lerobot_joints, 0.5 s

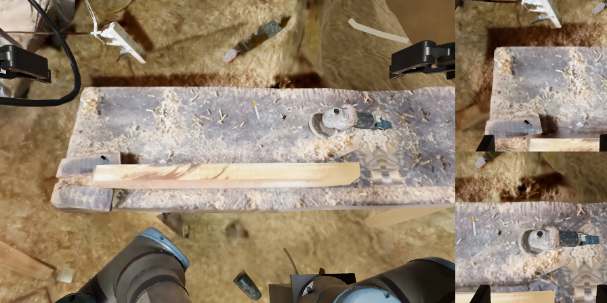R joints -74 -54 -112 -79 83 16, 369 -319 416, 46 -2 -89, -3 -100 1, 87. L joints -46 -54 -111 -86 73 41, 368 313 413, 46 0 -89, 1 -100 0, 87. Camera 80 -1 752, 42 -2 -91, -2 -100 1
{"right_j1.pos": -73.7, "right_j2.pos": -54.0, "right_j3.pos": -111.8, "right_j4.pos": -79.1, "right_j5.pos": 82.6, "right_j6.pos": 16.0, "right_grip.pos": 100, "left_j1.pos": -45.5, "left_j2.pos": -53.8, "left_j3.pos": -111.0, "left_j4.pos": -85.7, "left_j5.pos": 73.0, "left_j6.pos": 40.7, "left_grip.pos": 99}

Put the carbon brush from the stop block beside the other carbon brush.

{"right_j1.pos": -73.7, "right_j2.pos": -54.0, "right_j3.pos": -111.8, "right_j4.pos": -79.1, "right_j5.pos": 82.6, "right_j6.pos": 16.0, "right_grip.pos": 100, "left_j1.pos": -53.8, "left_j2.pos": -61.7, "left_j3.pos": -117.8, "left_j4.pos": -77.0, "left_j5.pos": 83.5, "left_j6.pos": 20.8, "left_grip.pos": 28}
